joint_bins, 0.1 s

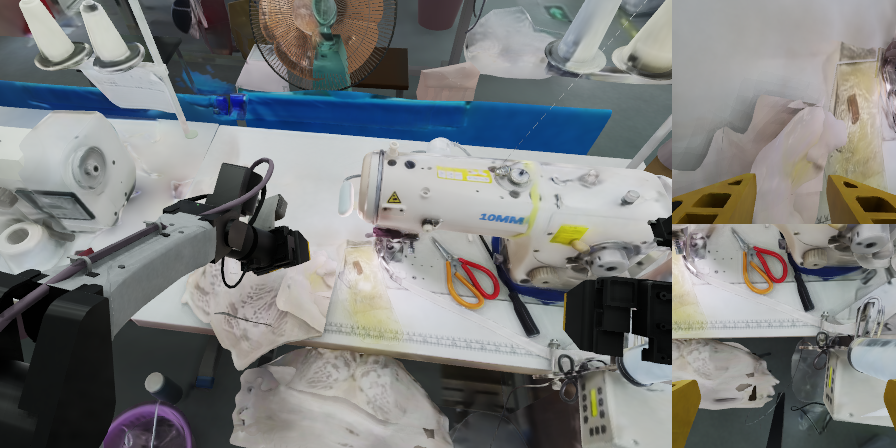R joints -13 76 98 -83 -6 -11, 274 -276 322, 49 -1 -87, -1 -100 1, 94. L joints -7 112 77 -30 23 -22, 442 116 77, 35 -43 -83, 9 -87 48, 35. Camera 94 -8 670, 59 7 -80, 13 -99 0

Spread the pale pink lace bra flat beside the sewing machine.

128 128 128 128 128 128 255 129 128 128 125 129 130 103
